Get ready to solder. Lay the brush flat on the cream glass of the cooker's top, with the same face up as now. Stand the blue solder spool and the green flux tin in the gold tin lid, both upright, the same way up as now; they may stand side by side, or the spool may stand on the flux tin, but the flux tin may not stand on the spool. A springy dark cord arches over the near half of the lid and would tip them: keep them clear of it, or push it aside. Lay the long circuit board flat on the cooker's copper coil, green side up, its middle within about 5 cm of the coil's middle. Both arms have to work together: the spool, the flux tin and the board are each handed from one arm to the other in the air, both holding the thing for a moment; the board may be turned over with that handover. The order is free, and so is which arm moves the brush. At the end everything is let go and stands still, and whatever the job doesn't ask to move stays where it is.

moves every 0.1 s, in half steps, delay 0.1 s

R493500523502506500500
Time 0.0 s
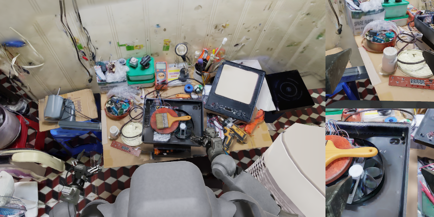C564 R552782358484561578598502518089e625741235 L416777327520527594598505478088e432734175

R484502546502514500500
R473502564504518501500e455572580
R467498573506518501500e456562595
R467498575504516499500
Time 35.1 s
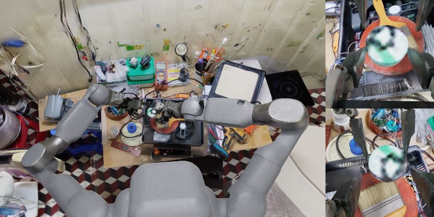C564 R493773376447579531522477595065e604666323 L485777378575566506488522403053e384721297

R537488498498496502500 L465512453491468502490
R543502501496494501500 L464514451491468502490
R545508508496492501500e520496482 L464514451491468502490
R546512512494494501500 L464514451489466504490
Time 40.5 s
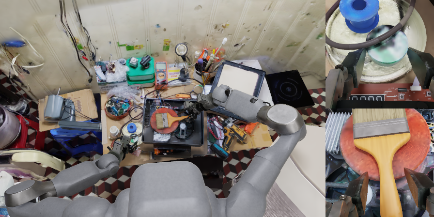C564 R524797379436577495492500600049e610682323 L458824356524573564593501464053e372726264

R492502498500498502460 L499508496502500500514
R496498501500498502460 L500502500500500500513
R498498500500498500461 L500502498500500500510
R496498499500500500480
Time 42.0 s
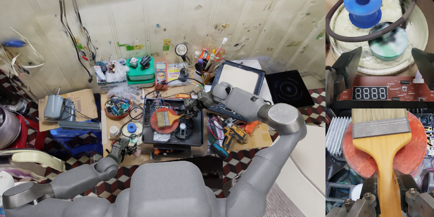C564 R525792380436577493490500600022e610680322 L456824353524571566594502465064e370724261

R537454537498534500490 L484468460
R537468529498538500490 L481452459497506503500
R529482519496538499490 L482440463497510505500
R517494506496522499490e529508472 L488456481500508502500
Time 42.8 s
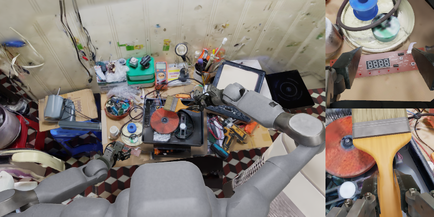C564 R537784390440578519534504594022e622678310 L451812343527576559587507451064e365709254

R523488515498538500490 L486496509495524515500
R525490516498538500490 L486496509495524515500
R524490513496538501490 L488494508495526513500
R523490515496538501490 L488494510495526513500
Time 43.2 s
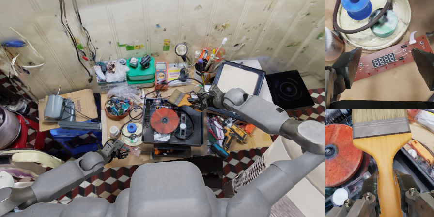C564 R542783394448579533560505580022e627678305 L449812343530581550575512435064e365707255

R523490517498538500490 L486496509495524515500
R523492515498538500490 L488496510497524514500
R524494513496536499490 L490496510495526513500
R528496514496536499490 L486498507495526515500
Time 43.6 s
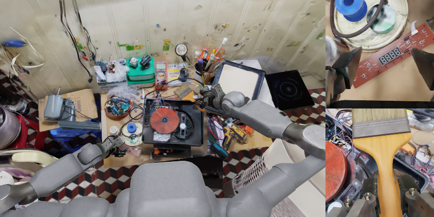C564 R548781397460580544580507560022e629679302 L447812344531586541560516421064e365707258

R529496519498538500490 L488496508495524513500
R533498520498540500490 L489498504493524513500
R534500520500538500490 L488500506495524515487
R536500522500536500490 L488498508495524515487
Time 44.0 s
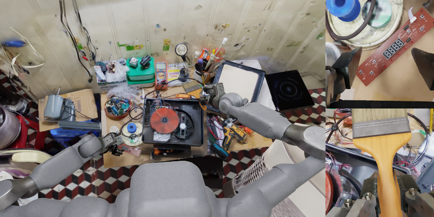C564 R555780401474581553594507535022e629680301 L445811345528591531542518411063e366708262

R538502523500538502490 L491498504493526513491
R539502525502538500490 L488498508495526513500
R545504527502538500490 L488498508495526513500
R547504527504538501490 L491498504495524513500
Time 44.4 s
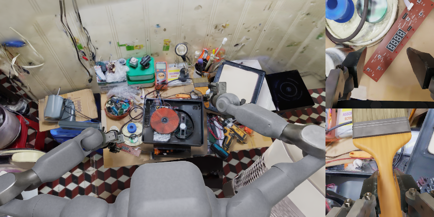C564 R563780406489581558599508508022e628681303 L443811345524594522522517404053e367708268

R554504533504540499490 L490498506495524515500
R555506531504540501490 L491498504493526515500
R556506535504538501490e490522518 L490496506493526513500
R560508534506538499490e488526518 L487498505495526513500
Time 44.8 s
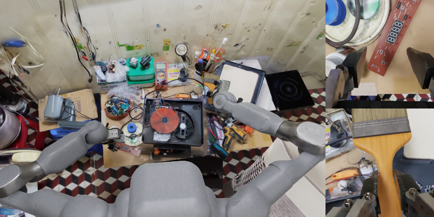C564 R573780411506579561598508480022e626682306 L441811346518597514502514401053e369708275

R560510536506540501490 L488498506495526513500
R559512532504540501490 L491498504493526513500
R538506523504524499490 L493498505496514509500
R533504520504520499490 L493500505498512508500
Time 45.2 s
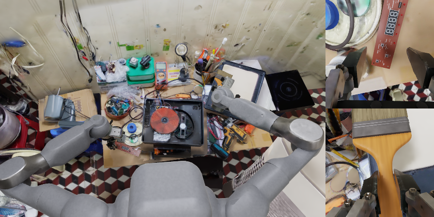C564 R584781417522577560589510455022e623686311 L440811347511599507483509402053e371707282

R538506521504524501490 L492500500496514509500
R540504523504524501490 L496498501496516509500
R524504513502514500490 L495498503499508506500
R520504511500512500490 L496500501499506504500
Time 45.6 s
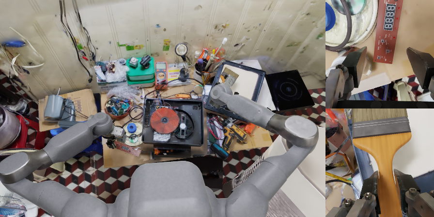C564 R590782421530575559582512443022e620687313 L439811347506600505474506404053e373707286

R522504511500512500490 L494500501497508503500
R522502513502512498490e494518507 L498498502497508503500
R519504508502512498490e495518505 L496498501499506504500
R515506507502510500490 L498500500499506504500
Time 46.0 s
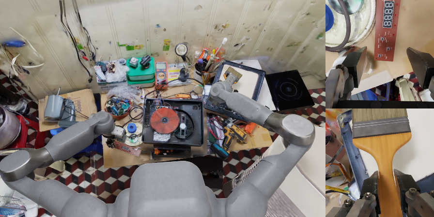C564 R593782423535575556577512437022e619689315 L438811348504600503469504405053e374706288

R517504508502510500490 L498500500497506503500
R519504508502510500490 L498498500497506503500
R515504507500508500490 L496498501499506504500
R510504502
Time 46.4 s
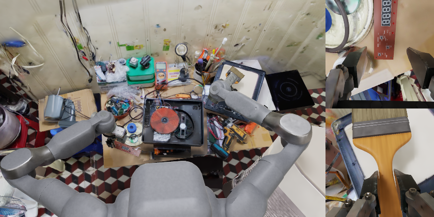C564 R596783424538574555573513433022e618690316 L437811348501600502465502406053e374706289

R506502501
R504502501
R504502501
R504502499
R504502499
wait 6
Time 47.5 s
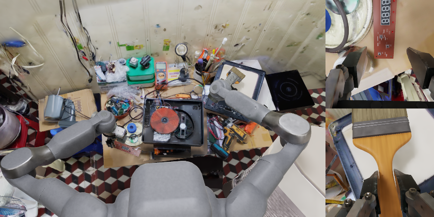C564 R597783424539574554572513432022e617691317 L437811347501600502464502407053e375706290

R518512512500508500490 L500520500
R534526522500518500490 L502540498
R545538528500524500490 L501558496
R548540531500524498490 L501562496498498500500
R531524519500516498490 L498540498
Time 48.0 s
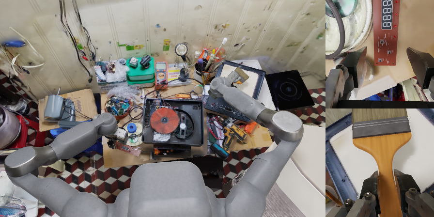C564 R604788429545574549563513423022e613694321 L438818347501600502464502407053e376709291

R525524518500514500490e478532514 L498530498
R524526520500514502490e477538513 L500528502
R527532518500514500490 L498532498e505522497
R516520510500508500490 L498520500e501518494
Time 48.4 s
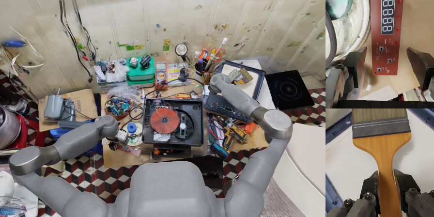C564 R610793432550574544554512417022e608700324 L438825347501600502464502407053e377711292

R503518507 L500510500
R501520506500502500490 L501504504
R499524504 L500504502
R497520503 L502504502
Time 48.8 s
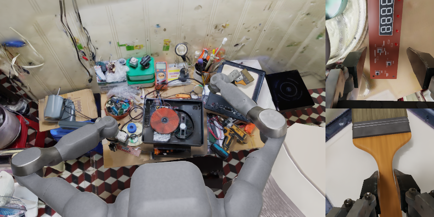C564 R612796434552574543552512415022e605703326 L438827347501600501464501407053e377714292

R499516504500502500490e494522501 L502504502
R499516506e492522500 L502504502
R497520503 L500504502
R497516503 L500504502
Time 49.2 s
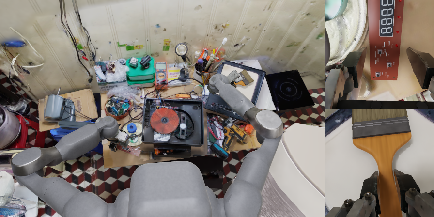C564 R612800434553574542551512415022e603706326 L438827347501600501464501407053e378714292

R498508502500500502524 L500504502502500500472
R496502501500500502524 L500502502502500500472
R495500503502500500522 L500502500500498500479
R498500502502500500509 L500502500500498500486
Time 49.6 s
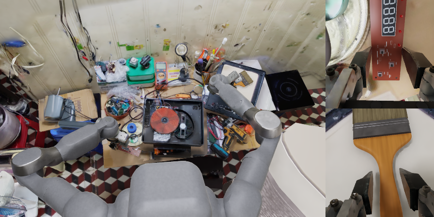C564 R612801435553574542550512415040e603707326 L438828347501600502464502407039e378714292

R496502501 L500502500500498500486
R496502499 L500502500500500500486
hold
hold
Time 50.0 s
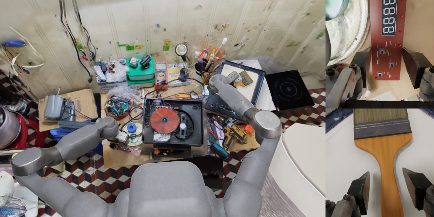C564 R612801435552574542550513415045e603707326 L438828347501600502464502407039e378714292

hold
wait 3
R488468491 L498464491
R473436482 L493428484
R460432487502494502500 L497412487
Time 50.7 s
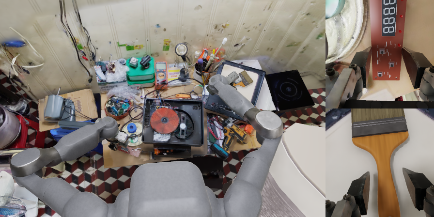C564 R610799433553574541550512414045e604706326 L437824345500600501465501406039e377713291

R457452492501492504500 L502416492
R461468489501492504500 L501422488
R454468488503492505500 L503420497498494491490
R450468485503492505500 L509420504493488484490
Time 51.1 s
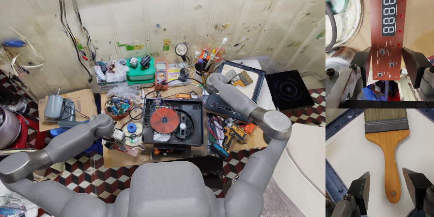C564 R603790430549575544554514417045e608701324 L436809342501600500465501406039e372706286

R457474490501492504500 L503438513497490487490
R455472490501492504500e512498490 L506460520495486485490
R448468484501490504500e515498489 L514470522489480477490
R435468479501488506500 L511474531487476475490
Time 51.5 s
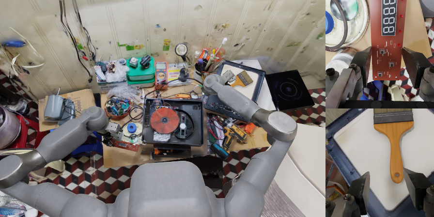C564 R594785427544576547558516420045e611699322 L439798344514599495475499403039e371703283

R435468479501488506500 L509478533487474475490
R436462482503490507500 L509480531487476475490
R436464482503490507500 L509478531487476475490
R435464481503488507500 L511478531487476475490
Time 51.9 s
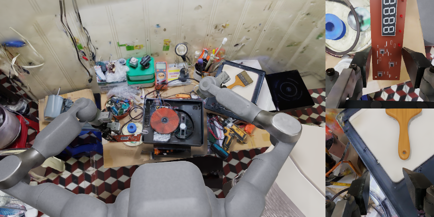C564 R582780422537578550563519424045e613697320 L442794349533594490491492401039e371705283

R436464482503488507500 L511480531488476473490
R437464480503490507500 L512480529488476473490
R437464480501490506500 L510480529487476475490e501500504
R435464479501488506500 L514478530487476475490e503500507
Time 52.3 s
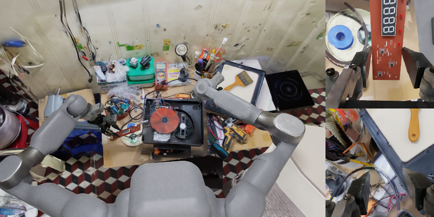C564 R570775418530579554567522429045e614695320 L445790354553584488506483402039e371707283

R436462482503488507500 L511480531487476475490
R435464479503488507500 L510482529487476475490
R437464480503488507500 L512482529487478475490
R436464482503488507500 L514480530487478475490
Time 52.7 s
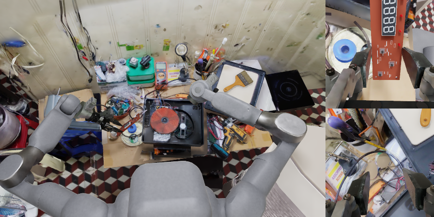C564 R557769414522580556572526435045e614694320 L448786359569572491518471406039e372709284

R436462482501490506500 L514478528487476475490
R435462481501488506500 L510478527487476475490
R433462481503488507500 L512480527488476473490
R435464481503486507500 L512478527488478473490
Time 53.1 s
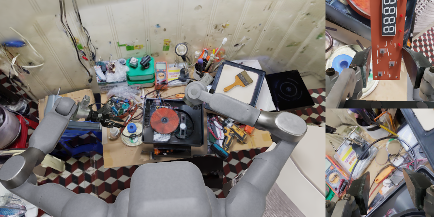C564 R545763410514580558575529441045e613692321 L452782364583556498526458413039e373712283

R433464481502484509500 L513476525486480472490
R434462483504484509500 L511472525486480472490
R435464481504484509500 L511470523484482472490
R433464481502482511500 L512468519484484470490
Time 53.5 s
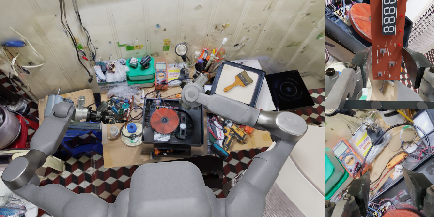C564 R533757405504580560579534449045e612691321 L454777369592539506529443423039e374717283

R432464483502480511500 L513464517487484468490
R436462486504480511500 L509464514484486470490
R434464483504478511500 L509460514485488468490
R436464484503478513500 L511454515487490466490
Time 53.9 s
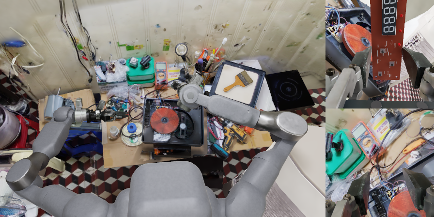C564 R520752402489579560583541461045e612691321 L457770373597519513523429433039e375721282

R438464484503478513500e503528497 L510456510485492468490
R438464484503476513500e503536497 L508452510485494466490
R436470482503476515500 L508450508487494466490
R436468484502474517500 L508452508487492466490
